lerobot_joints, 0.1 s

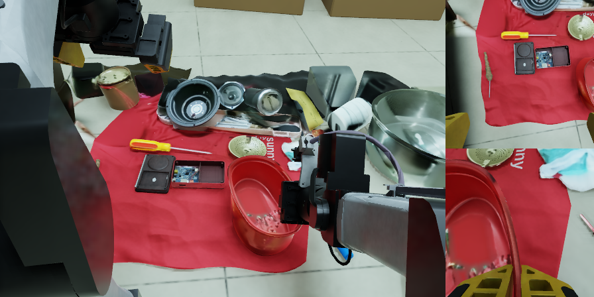R joints 0 64 19 1 -9 -1, 291 -101 69, 71 16 -69, 12 -99 -11, 3. L joints 13 76 99 -83 6 12, 276 174 326, 50 1 -87, -1 -100 -2, 94. Camera -142 7 551, 75 4 -66, 8 -100 3
{"right_j1.pos": -0.2, "right_j2.pos": 64.1, "right_j3.pos": 18.8, "right_j4.pos": 0.9, "right_j5.pos": -8.9, "right_j6.pos": -0.6, "right_grip.pos": 4, "left_j1.pos": 12.6, "left_j2.pos": 76.5, "left_j3.pos": 98.5, "left_j4.pos": -83.1, "left_j5.pos": 6.1, "left_j6.pos": 12.2, "left_grip.pos": 100}

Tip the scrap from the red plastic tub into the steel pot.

{"right_j1.pos": -0.4, "right_j2.pos": 63.6, "right_j3.pos": 18.7, "right_j4.pos": 0.2, "right_j5.pos": -7.7, "right_j6.pos": 0.0, "right_grip.pos": 32, "left_j1.pos": 12.6, "left_j2.pos": 76.5, "left_j3.pos": 98.5, "left_j4.pos": -83.1, "left_j5.pos": 6.1, "left_j6.pos": 12.2, "left_grip.pos": 100}
